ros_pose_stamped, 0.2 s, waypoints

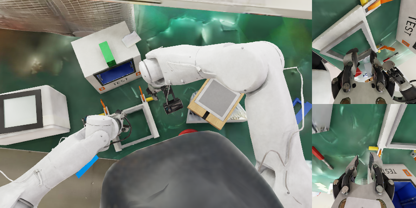R 407 -105 94, -11 -1 -99, -8 100 0, 31. L 350 71 87, 22 -26 -94, 86 -40 31, 32. Camera 179 -8 1038, 19 -7 -98, -34 -94 0
right_pose: {position: {x: 0.4066, y: -0.1050, z: 0.0936}, orientation: {x: 0.039, y: -0.998, z: 0.004, w: 0.053}}
right_gripper: {position: 0.0314}
left_pose: {position: {x: 0.3504, y: 0.0706, z: 0.0874}, orientation: {x: 0.837, y: 0.518, z: 0.025, w: 0.172}}
left_gripper: {position: 0.0320}

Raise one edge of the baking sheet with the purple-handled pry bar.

right_pose: {position: {x: 0.4076, y: -0.1053, z: 0.0936}, orientation: {x: 0.039, y: -0.998, z: 0.003, w: 0.054}}
right_gripper: {position: 0.0322}
left_pose: {position: {x: 0.3385, y: 0.0964, z: 0.0875}, orientation: {x: 0.900, y: 0.390, z: 0.082, w: 0.176}}
left_gripper: {position: 0.0322}
